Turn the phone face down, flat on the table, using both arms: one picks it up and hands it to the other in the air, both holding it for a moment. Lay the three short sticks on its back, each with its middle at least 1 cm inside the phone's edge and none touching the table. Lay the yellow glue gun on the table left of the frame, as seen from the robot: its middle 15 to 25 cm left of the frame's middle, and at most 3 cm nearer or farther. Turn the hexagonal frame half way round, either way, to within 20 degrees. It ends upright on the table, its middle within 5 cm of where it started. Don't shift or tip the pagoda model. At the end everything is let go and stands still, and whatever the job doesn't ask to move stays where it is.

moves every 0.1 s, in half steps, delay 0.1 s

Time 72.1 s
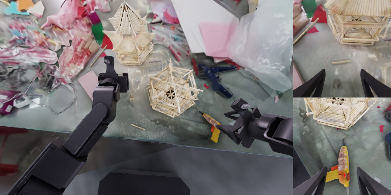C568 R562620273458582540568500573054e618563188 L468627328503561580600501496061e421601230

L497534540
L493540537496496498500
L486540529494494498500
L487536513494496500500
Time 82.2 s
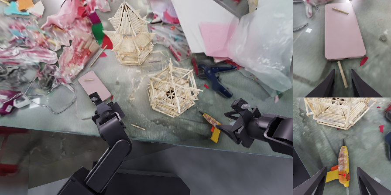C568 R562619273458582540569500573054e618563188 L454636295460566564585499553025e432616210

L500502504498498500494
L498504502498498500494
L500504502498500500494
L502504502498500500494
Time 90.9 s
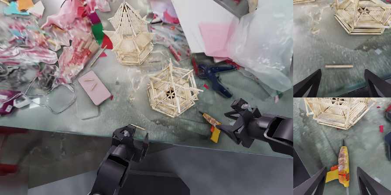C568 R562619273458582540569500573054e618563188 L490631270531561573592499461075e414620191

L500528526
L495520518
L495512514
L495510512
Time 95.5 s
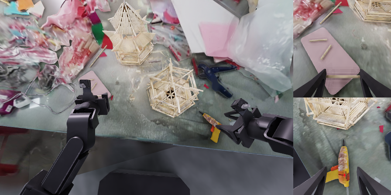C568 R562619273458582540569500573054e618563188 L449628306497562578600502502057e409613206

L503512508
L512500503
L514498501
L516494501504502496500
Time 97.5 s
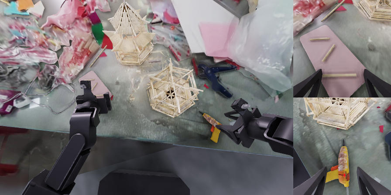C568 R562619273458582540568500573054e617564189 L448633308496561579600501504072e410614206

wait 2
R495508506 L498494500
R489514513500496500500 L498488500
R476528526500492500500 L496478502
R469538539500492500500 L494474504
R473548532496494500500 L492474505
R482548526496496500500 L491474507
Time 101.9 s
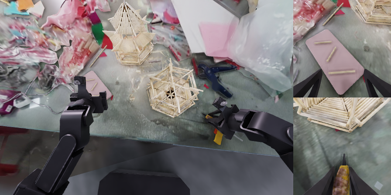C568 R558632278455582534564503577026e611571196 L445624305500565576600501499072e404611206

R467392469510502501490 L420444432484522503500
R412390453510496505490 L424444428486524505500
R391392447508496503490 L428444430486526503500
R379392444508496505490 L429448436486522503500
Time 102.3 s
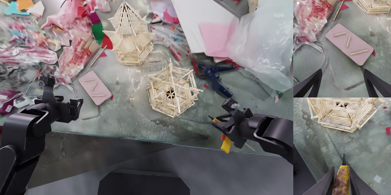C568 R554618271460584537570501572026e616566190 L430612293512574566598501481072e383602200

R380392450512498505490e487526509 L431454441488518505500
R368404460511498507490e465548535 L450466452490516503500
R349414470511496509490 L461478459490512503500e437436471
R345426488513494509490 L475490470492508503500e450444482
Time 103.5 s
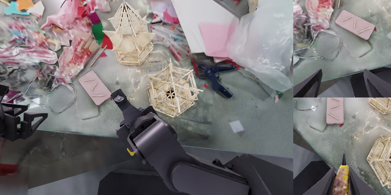C568 R484602274465582545579501561026e572584229 L413601280518582555594501466072e359579191

R440542601506510500490e427480544 L508504497e488476505
R460552604504510496490 L494500498
R460556604502510498490 L496496502
R467548589502510500490
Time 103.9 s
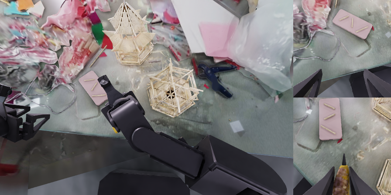C568 R472616292467582548583500556026e556584235 L414601279520582554594500465072e358577192

R474536580502510500490
R491532559502506500490 Le488478505
R502530544 Le488476505
R508522527 L496500498
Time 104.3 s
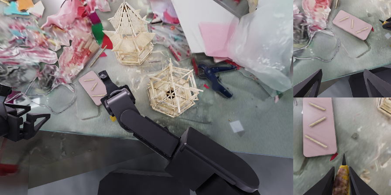C568 R467628303470582549585499553026e546585237 L414601279520582554594500465072e358576192

R507522513
R494512504
R490510499
R488498501
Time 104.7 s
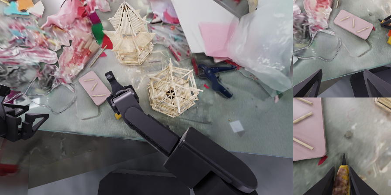C568 R470634306472582550586498551026e545586237 L414601279519582554594501465072e357575192

R490496501
R494496498500500502522
R494496500500500502522
R492494499500498502515
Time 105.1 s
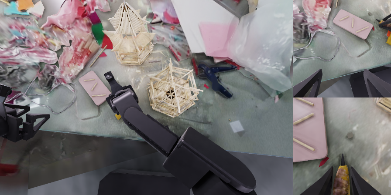C568 R469634306471581550586498551037e545586237 L414601279520582554594501465072e357575193

R492490501
R492488501
R492488501
R494490502
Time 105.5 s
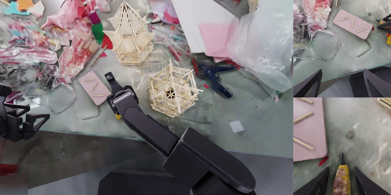C568 R469635306471582550586499551045e545586236 L414601279520582554594500465072e357574193

R496490502
R498494502
R498496500
R498496500
R498496500
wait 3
R500484502
R500472502
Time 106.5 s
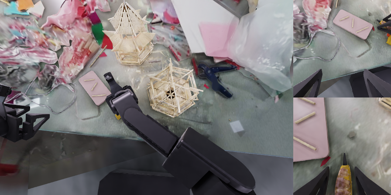C568 R468634305470582550585499552045e545586237 L414601279520582554594501465072e357574193

R500452504
R505440508
R502426504
R508420499
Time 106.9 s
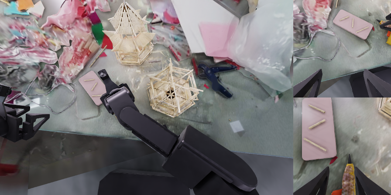C568 R466626304470582549585500553045e545584238 L414601279520582554594501465072e357574193

R510420499
R508422499
R508440501
R510458505
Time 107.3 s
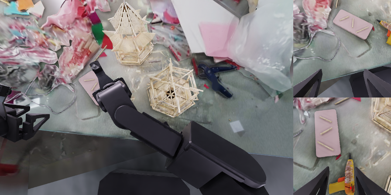C568 R465613301469582548585500553045e547580240 L414601279520582554594501465072e357574193

R517482509
R519492513
R517494513
R517494513
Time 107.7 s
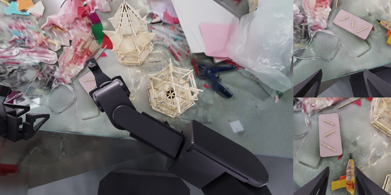C568 R465610301468581549584500554045e547578241 L414601279520582554594501465072e357574193

R517494513
R517494513
R515496509
R508498505
hold
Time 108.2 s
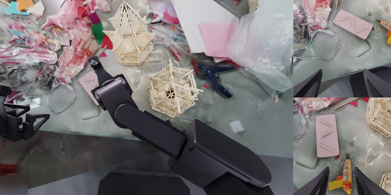C568 R467609302470581550585499553045e548578241 L414601279520582554594501465072e357574193

hold
hold
hold
hold
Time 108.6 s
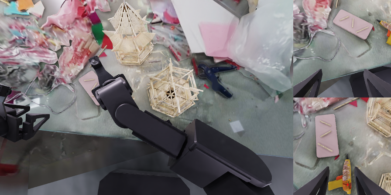C568 R467609302470581550585499553045e548578241 L414601279520582554594501465072e357574193

hold
hold
hold
hold
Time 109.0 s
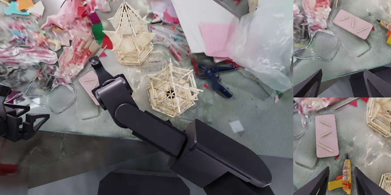C568 R467609302470581550585499553045e548578241 L414601279520582554594501465072e357574193

hold
hold
hold
hold
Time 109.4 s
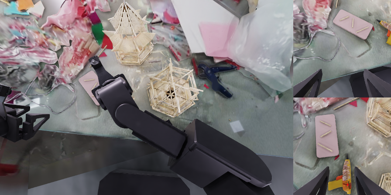C568 R467609302470581550585499553045e548578241 L414601279520582554594501465072e357574193

done
